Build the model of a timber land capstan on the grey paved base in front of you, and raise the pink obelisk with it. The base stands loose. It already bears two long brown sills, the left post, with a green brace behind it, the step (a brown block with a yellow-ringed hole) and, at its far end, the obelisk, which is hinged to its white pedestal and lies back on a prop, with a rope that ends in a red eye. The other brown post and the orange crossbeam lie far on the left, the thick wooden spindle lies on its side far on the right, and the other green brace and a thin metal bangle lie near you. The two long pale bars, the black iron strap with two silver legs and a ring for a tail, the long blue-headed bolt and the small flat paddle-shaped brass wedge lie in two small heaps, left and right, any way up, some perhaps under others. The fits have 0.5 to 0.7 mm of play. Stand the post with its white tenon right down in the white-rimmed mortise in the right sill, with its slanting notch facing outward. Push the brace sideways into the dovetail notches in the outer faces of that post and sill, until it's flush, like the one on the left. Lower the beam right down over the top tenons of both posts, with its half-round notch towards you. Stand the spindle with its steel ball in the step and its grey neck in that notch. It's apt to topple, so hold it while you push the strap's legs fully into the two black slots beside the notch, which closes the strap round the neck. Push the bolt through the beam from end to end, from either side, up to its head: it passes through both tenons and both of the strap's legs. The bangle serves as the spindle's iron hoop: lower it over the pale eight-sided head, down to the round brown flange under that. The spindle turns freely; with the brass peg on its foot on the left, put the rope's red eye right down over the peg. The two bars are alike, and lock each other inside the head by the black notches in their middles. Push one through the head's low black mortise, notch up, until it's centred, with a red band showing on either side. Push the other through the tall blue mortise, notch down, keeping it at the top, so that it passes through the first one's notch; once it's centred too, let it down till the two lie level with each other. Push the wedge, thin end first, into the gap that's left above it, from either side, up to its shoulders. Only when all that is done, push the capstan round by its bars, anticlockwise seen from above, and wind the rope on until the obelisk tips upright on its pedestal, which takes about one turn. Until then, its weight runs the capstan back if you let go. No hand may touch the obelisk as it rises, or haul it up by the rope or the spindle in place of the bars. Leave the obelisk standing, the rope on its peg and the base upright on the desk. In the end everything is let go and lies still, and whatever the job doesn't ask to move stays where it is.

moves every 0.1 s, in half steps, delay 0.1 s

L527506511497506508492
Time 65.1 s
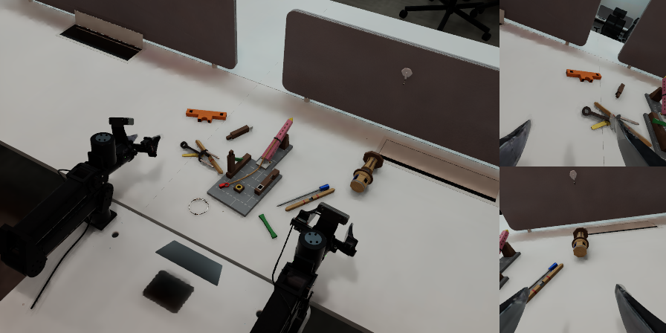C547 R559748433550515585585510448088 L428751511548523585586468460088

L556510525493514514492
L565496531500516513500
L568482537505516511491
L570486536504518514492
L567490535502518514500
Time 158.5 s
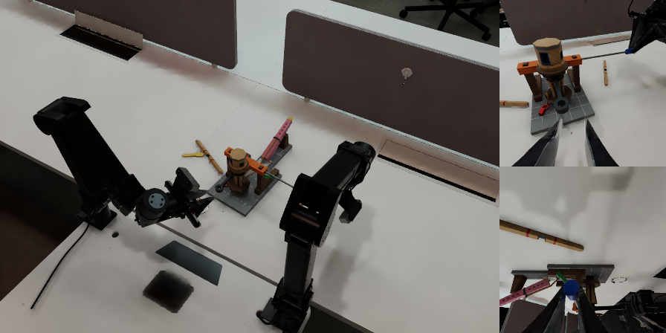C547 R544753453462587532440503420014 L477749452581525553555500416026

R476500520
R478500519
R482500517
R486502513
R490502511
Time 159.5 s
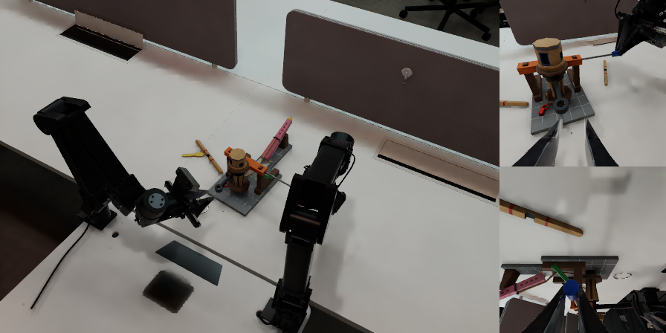C547 R535753459462587532439502421014 L477749452581525553555500416026

R497500508
R500500504
hold
hold
R504502503
R504502503
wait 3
R491500509
R480500518
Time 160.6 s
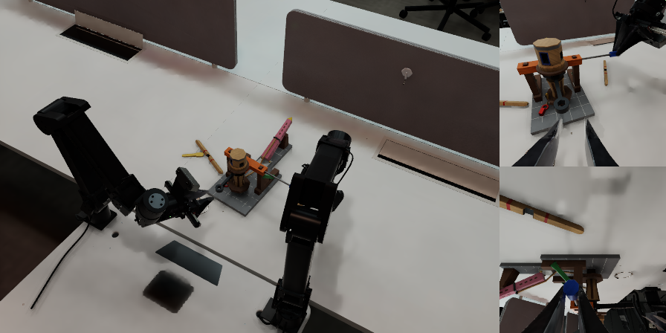C547 R534753460462587532439503420014 L477749452581525553555500416026

R471500522
R469500523
R471500522
R471500522
R471500522
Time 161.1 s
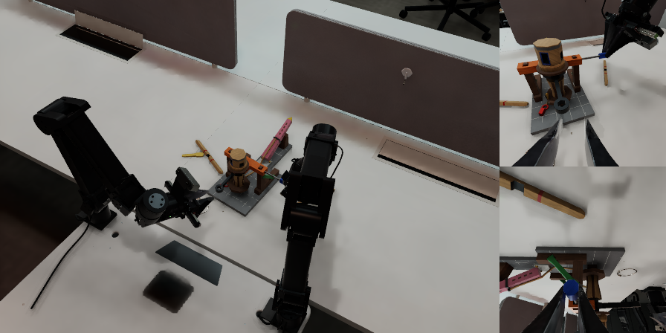C547 R527753466463587532440503420014 L477749452581525553555500416026

R471500522
R483500515
R485500511
R484500512
R483500515
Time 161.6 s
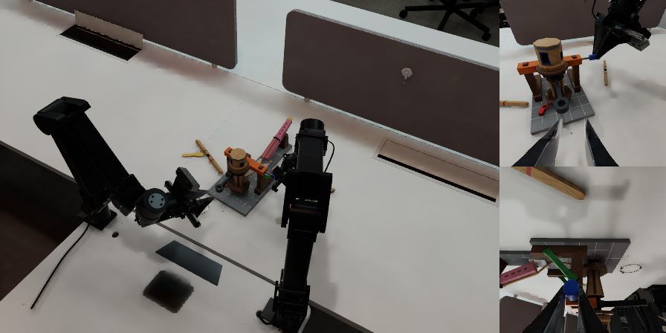C547 R522753470463587532440503420014 L477749452581525553555500416026

R489500510
R490500507
R491500509
R487500510
R489500510
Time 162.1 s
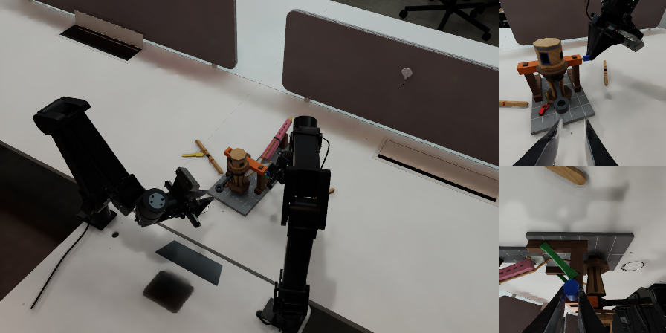C547 R519754472463587532440503420014 L477749452581525553555500416026

R489500510
R494500505
R497500504
R497500504
R497500504
R497500504
R497500504
R497500504
R497500504
R497500504
R497498504
R497498504
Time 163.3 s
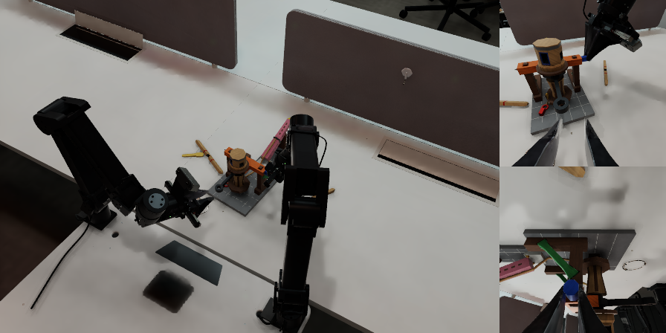C547 R518754473463588531439503421013 L477749452581525553555500416026

R497500504
R497498504
R499498503502500504514 L494498507478480501508
R499498503502498504514 L489498514456460501508
R505486496502498504510 L478502524443448500513
R513474481 L471510529441444501509
R518466476 L471510529441442501513
R518462476 L472508526441442501509
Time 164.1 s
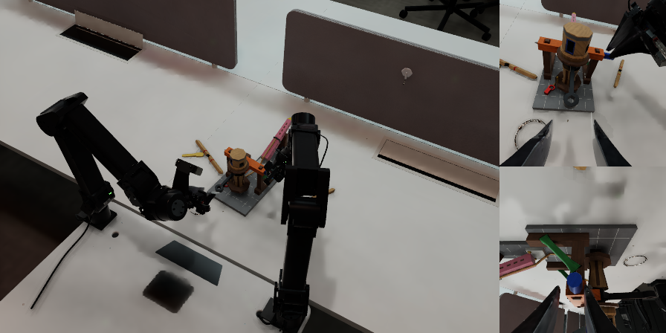C547 R518751474462586533439503421025 L476748454563546563577473443043

R512478479 L472506526441442501509
R506492484 L473504523441444501506
R503498488 L472506520441444501508
R503498488 L473508517442444503506
R503498488 L475514516442446503508
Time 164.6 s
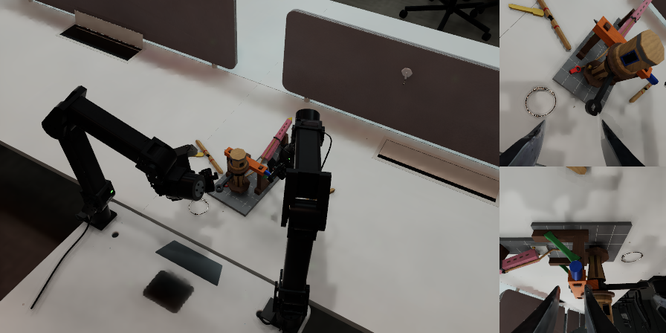C547 R519747472462586533439503421025 L472749459536576555591458500058

R504498489 L476516515442446503506
R501498493 L477522513441446501510
R500500496 L479524512441446501508
L480536509441448501510
L480546509441448501506
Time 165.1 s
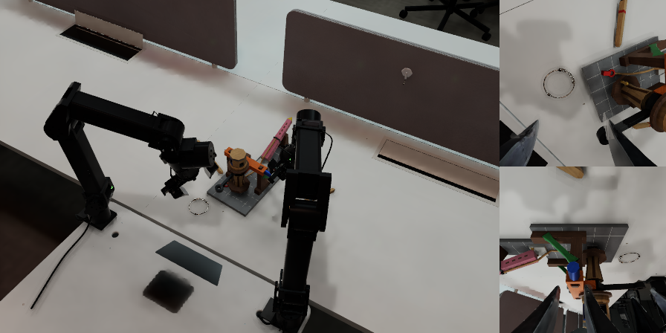C547 R520747471461587532439502420025 L468754464517595525578471556072

L485550505445452499500
L488546503451458499500
L494532501464470499500
L495522498476480500500
L496510497487490500500
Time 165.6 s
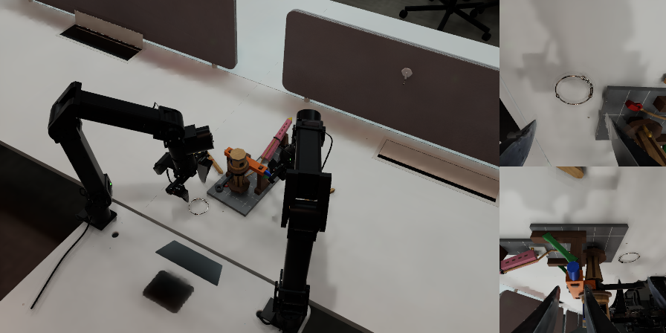C547 R520747471461587532439502420025 L465764466514599495554496584076

L496504497494494501500
L496500497
L494500496
L494500496
L494500496
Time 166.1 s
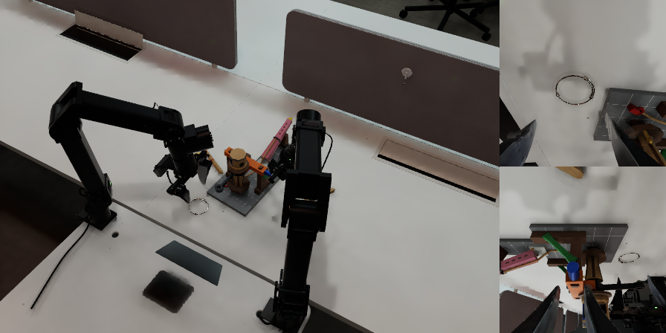C547 R520747471461587532439502420025 L465765466516598492551499586076

L494500496
L495500498
hold
hold
hold
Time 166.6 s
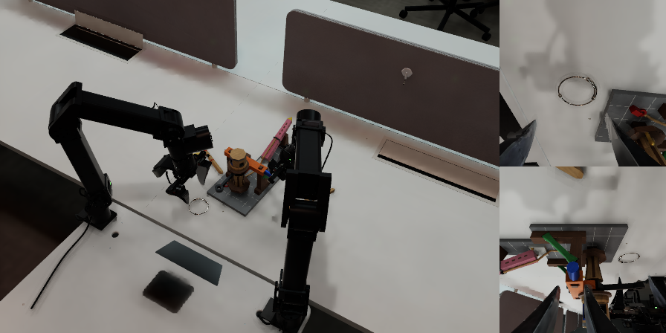C547 R520747471461587532439502420025 L464765466515599491550500586076

hold
L502524499
L504548498
L509556500
L513552500
L513536500
L511524499
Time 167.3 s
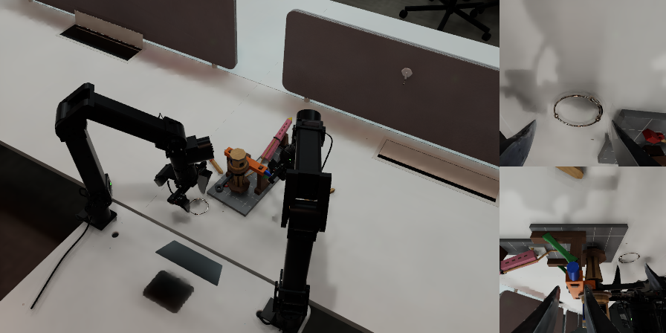C547 R520747471461587532439502420025 L464775465514599491550501586076

L509518500
L506518499
L506512499
L504504500
L504502500500502500495
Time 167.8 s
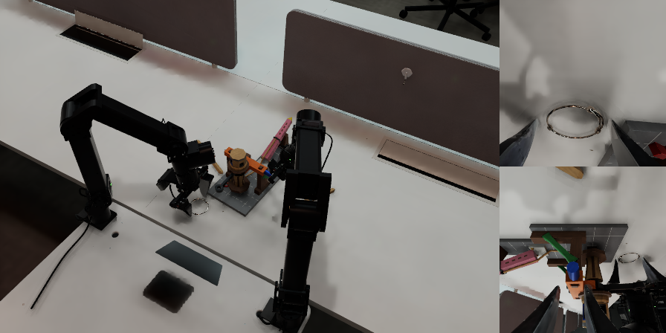C547 R520747471461587532439502420025 L465779465514599491550500587076

L502502499500502500495
L502500499500502500494
L502500499500500500494
L502500499500500500494
L503500501500500500494
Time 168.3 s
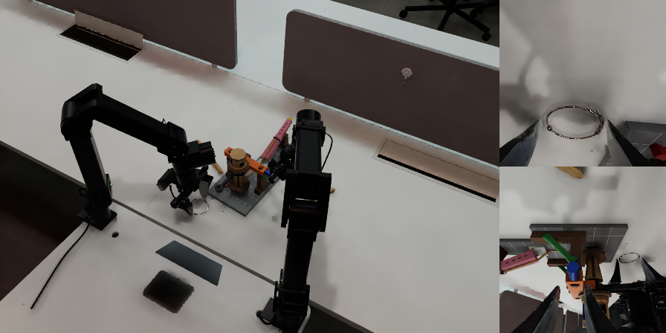C547 R520747471461587532439502420025 L465779465514599491550501586067

L503500501500500500494
L500500500500500500494
L500500500500500500494
L500500500500500500494
L500500500500500500495
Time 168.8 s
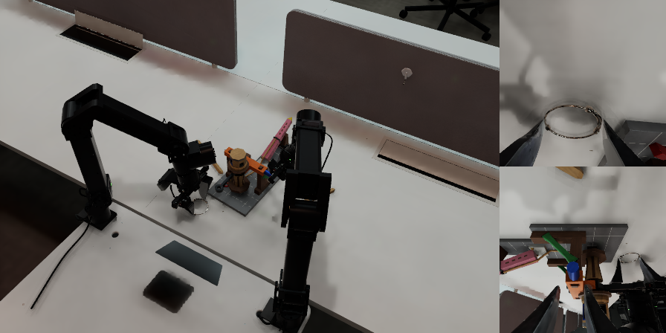C547 R520747471461587532439502420025 L466779465514599491550501586060

L500500500500500500495
L500492500500500500507
L500482500
L500464500
L497450499
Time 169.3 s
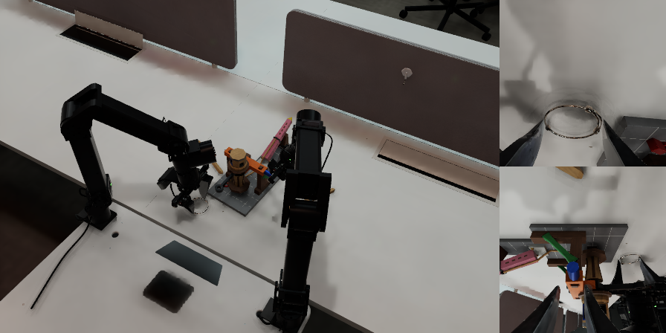C547 R520747471461587532439502420025 L466777465514599491550500586060

L495466498
L493488499
L496500500
hold
hold
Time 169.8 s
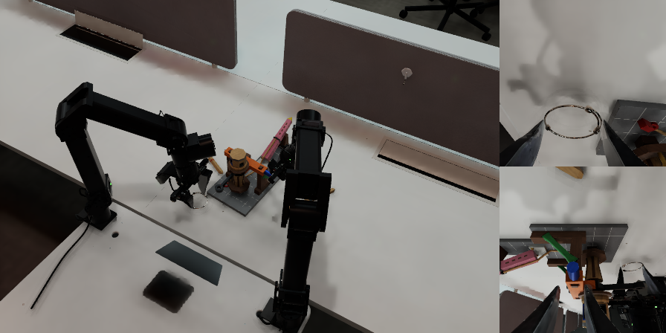C547 R520747471461587532439502420025 L466772465514599491551500586060

L508460507500492500500
L517420517500482500500
L520400519498478501500
L512402521499476503500
L510404522498476505500
L510404522499474507500
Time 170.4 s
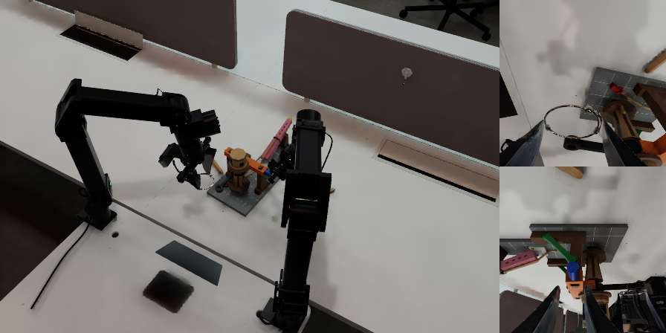C547 R520747471461587532439502420025 L472752469518598492539500592060

L518408525499472507500
L523412525498472505500
L540446528498474505500
L549476525498476505500
L550494523500478504500
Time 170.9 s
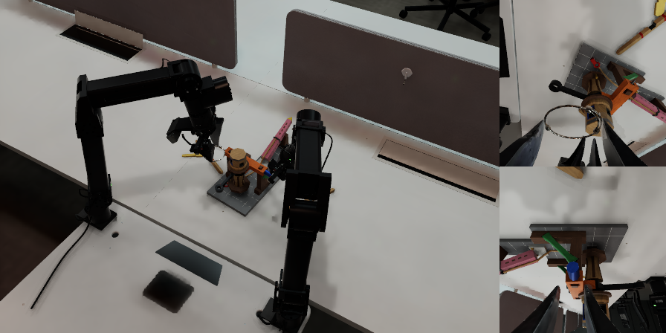C547 R520747471461587532439502420025 L481732474518598495520502598060

L526496514499486503500
L519504513501490502500
L524510513501492502500
L528514513501492502500
L525510511500492500500
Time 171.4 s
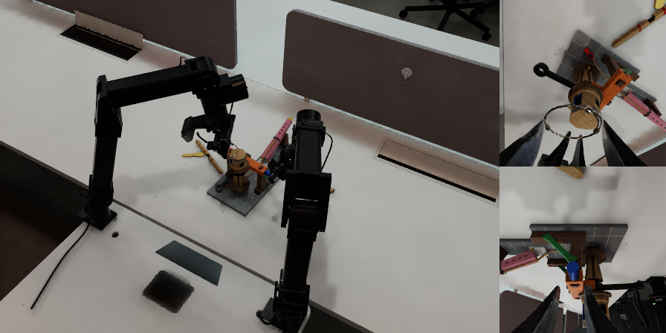C547 R520747471461587532439502420025 L489733477516599495511503599060

L520506510502494499500
L518504509502494499500
L515506508
L515506508502494499500
L515506508
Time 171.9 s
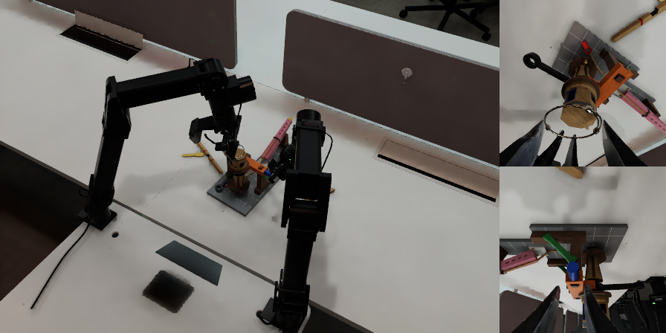C547 R520747471461587532439502420025 L492734479516599496508503600060

L512504507
L507502506
L504500505
L503500505
L502500504
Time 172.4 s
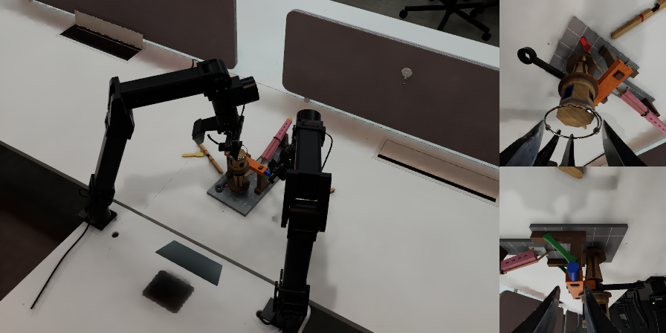C547 R520747471461587532439502420025 L494735479516599496506503600060

L502500504
L502500504
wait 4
L503506501498500501500
L504514498496502502500
L502518499
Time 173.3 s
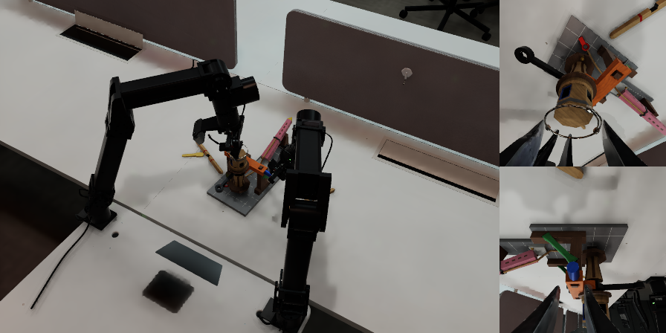C547 R520747471461587532439502420025 L495736480516599497505502600060

L501516497
L501522497
L503526496
L503516496
L503510496
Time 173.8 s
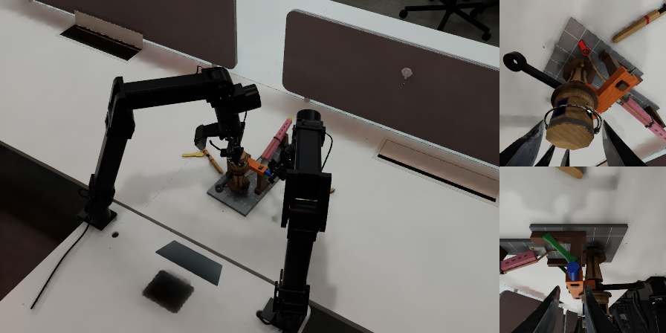C547 R520747471461587532439502420025 L495742480514599496505503600060

L501512497
L501514497
L501508497
L500506496
L498506496
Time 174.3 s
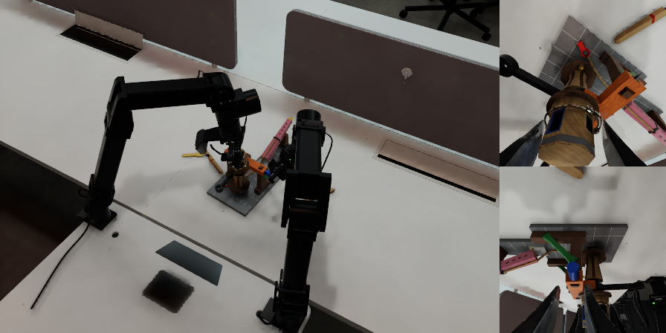C547 R520747471461587532439502420025 L495746480514599496505503600060

L499508498
L501510497
L501504497
hold
L499496498
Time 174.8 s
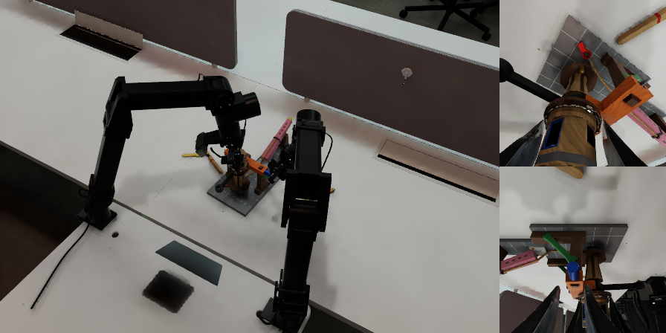C547 R520747471461587532439502420025 L495749480515599496506504600060

L499496498
L499496498
hold
hold
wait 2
L499500498499500498514
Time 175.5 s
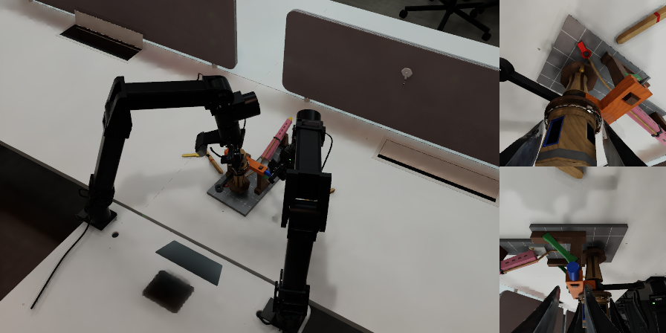C547 R520747471461587532439502420025 L495748480515599496506504600060

L499500498500500500510
L499486498502506499500
L500474500502510499500
L500478500502520499495
L497488499503528501495
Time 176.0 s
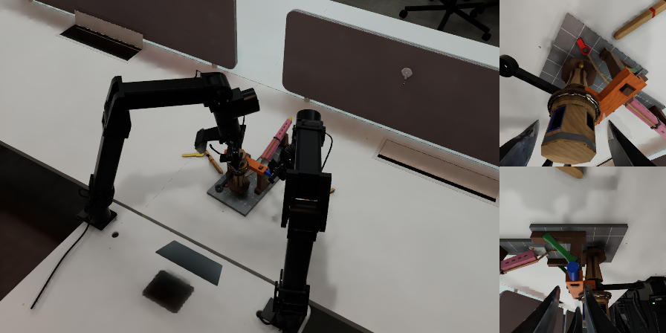C547 R520747471461587532439502420025 L495745480517598496511503599069

L498496496504532500494
L499496498504532500500
L499498498502522499490
L499502498500510500490
L498504501501502502490
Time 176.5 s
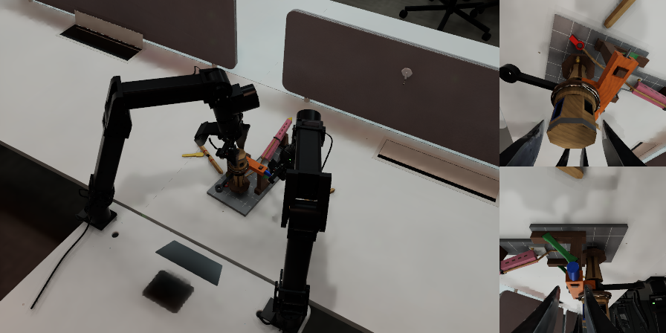C547 R520747471461587532439502420025 L496742479518598494530500595057

L498504501501500502490
L498504501501500502490
L498504501501500502490
L500502500501500502490
L498502501501500502490
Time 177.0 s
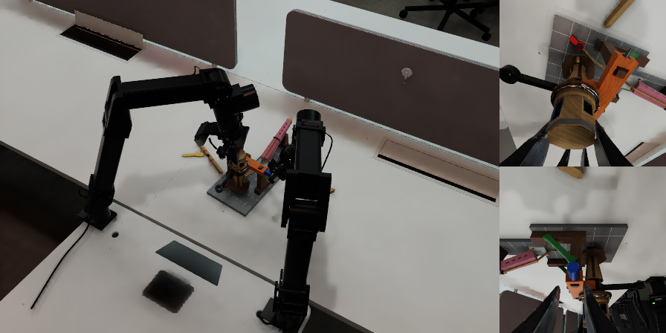C547 R520747471461587532439502420025 L496742479517598494531500595043

L499502503501500502495
L498502501501500502495
L500502500500512500495
L500502500500524500505
L500502500501532502500
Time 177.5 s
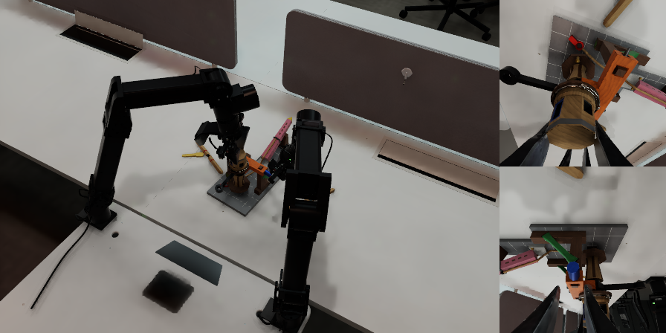C547 R520747471461587532439502420025 L496742479517598493535500594043

L498502501501534502500
L498502501500536500500
L498502501500536500500
L498502501501522502517
L500502500501510502517
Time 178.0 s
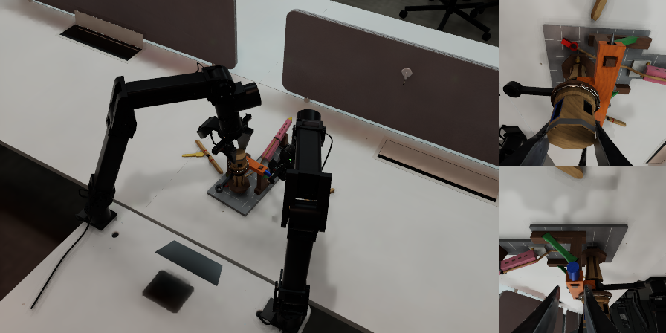C547 R520747471461587532439502420025 L495742479514598489558501582046

L500500500500502500510
hold
L503496501
L503496501
L499478503
L495458504
L491450504
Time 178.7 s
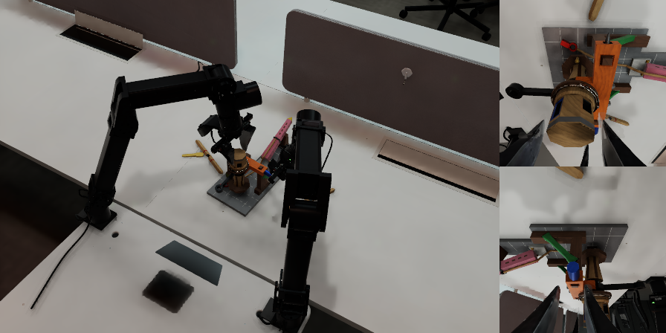C547 R520747471461587532439502420025 L495740480514598489560500580058

L486454502
L489476501
L493494499
L499504498
hold
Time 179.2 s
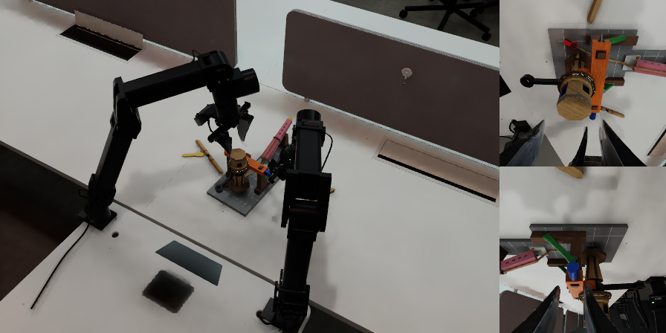C547 R520747471461587532439502420025 L494733480514598489560500580058

hold
hold
L476504496521522497495
L453508493542542496495
L450506497558554491490
L459506502558556488490
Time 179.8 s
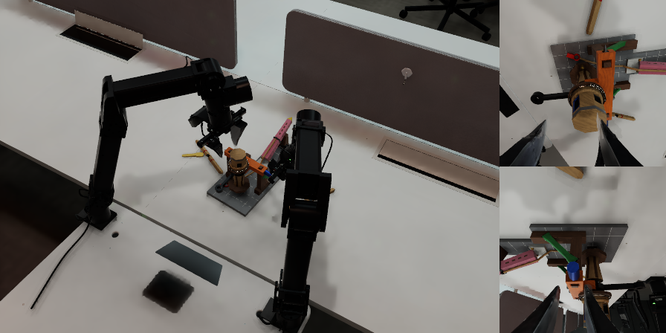C547 R520747471461587532439502420025 L487735478513599501572490568053

L470516507559556490490
L479522507561556489490
L489526510561556489490
L496526511561556489493
L501528511560556487493
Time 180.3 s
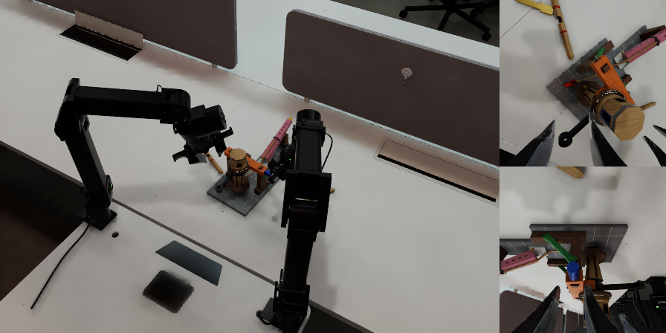C547 R520747471461587532439502420025 L478742477527590534592466518035

L504530509560556487500
L509528509560556487500
L511528508562556486500
L512528507562556486500
L514526507562556486500
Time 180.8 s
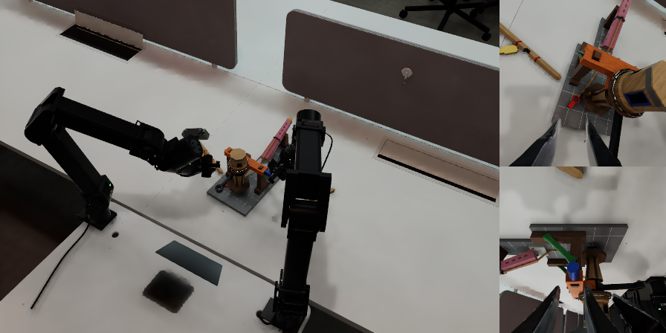C547 R520747471461587532439502420025 L475754478552569550585466459029

L515522504561556485500
L514520502561556485500
L515514500554552484500
L515508500548546484500
L514496498535534486500
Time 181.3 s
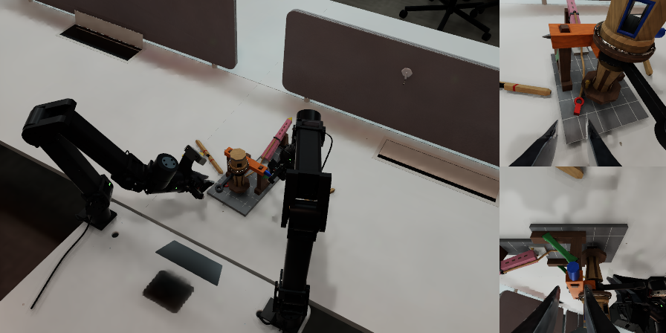C547 R520747471461587532439502420025 L475765478577545545555489417029

L513488499526524485500
L511484499515512489500
L506484499507506492500
L504486500502502495500
L503488501
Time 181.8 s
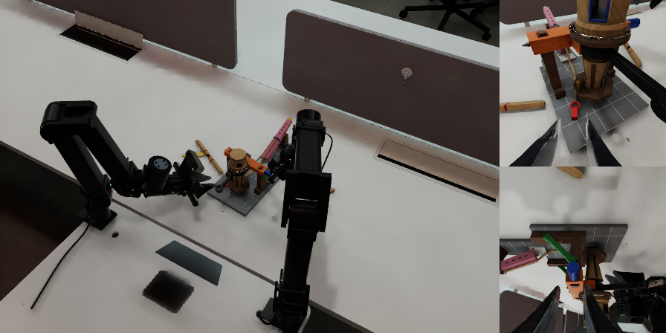C547 R520747471461587532439502420025 L476766478584536539542500409029

L503492501
L503492501
L503492501
L501494502
L501496502
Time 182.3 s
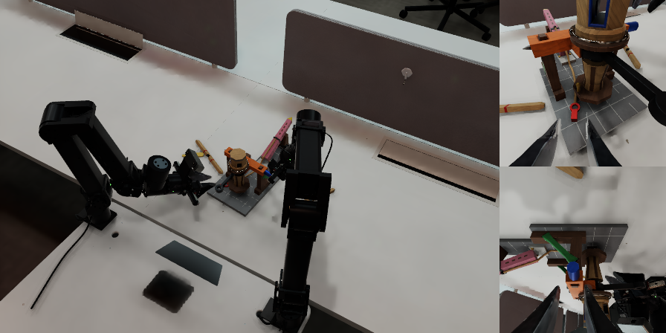C547 R520747471461587532439502420025 L477765478585535539542499409029

hold
hold
hold
hold
L511526506500498500500
L526550512500496500500
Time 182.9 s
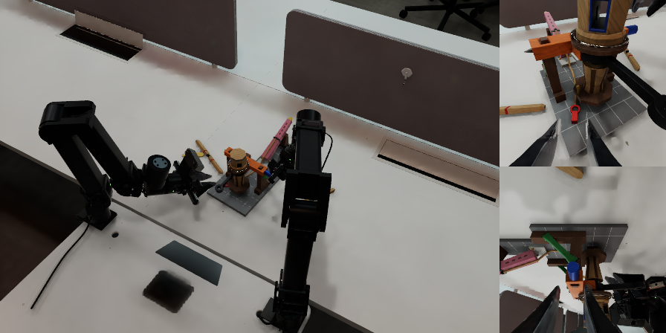C547 R520747471461587532439502420025 L477766478585535540542499409029

L529536515500496496500
L529510515502498490500
L523502511501500493500
L519504509
L511502504
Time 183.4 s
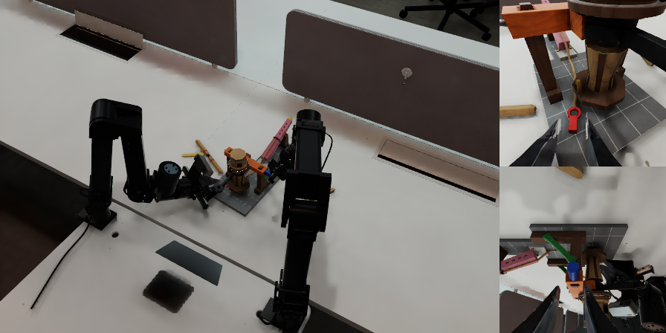C547 R520747471461587532439502420025 L483774481584534541544499410029

hold
L500500500500500500471
L500500500500500500471
L500500500500500500485
L500502500500500500493
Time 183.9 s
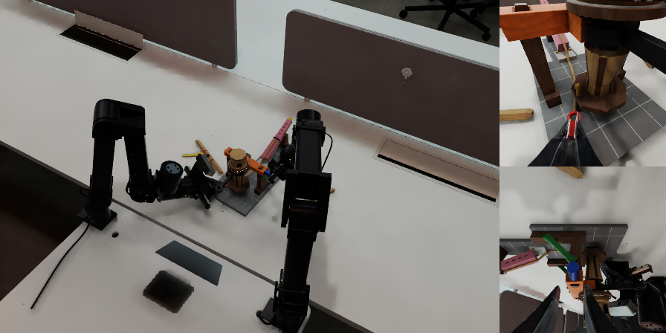C547 R520747471461587532439502420025 L484774482585534541544499410008

L500502500500500500493
L500500500500500500493
L495492503
L490484507
L492474506
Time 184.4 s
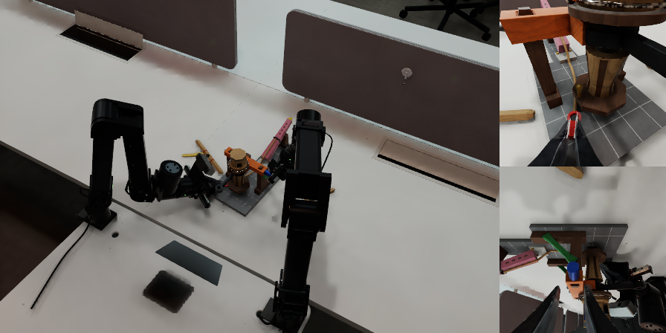C547 R520747471461587532439502420025 L483772482585533541544499410008

L493470503
L496468500
L497466499
L499482498
hold
